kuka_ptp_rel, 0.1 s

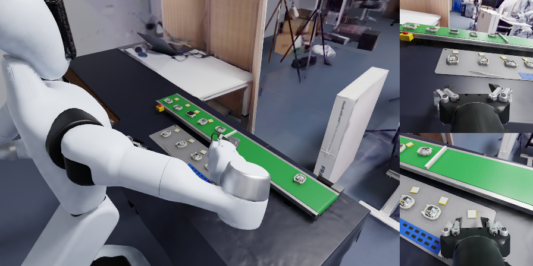R joints 22 33 -81 105 104 -24 25, 539 -180 41, 53 23 -82, 39 -92 0, 48. L joints 105 -71 -36 -128 -30 25 -5, 369 237 34, 84 -15 -52, -6 -98 17, 90. Camera -115 -723 854, 53 62 -58, 76 -65 1

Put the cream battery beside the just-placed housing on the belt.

R: PTP_REL {A1 -0.56, A2 1.06, A3 -0.01, A4 -1.42, A5 -0.18, A6 0.46, A7 -0.38}
R: GRIP(47.6)
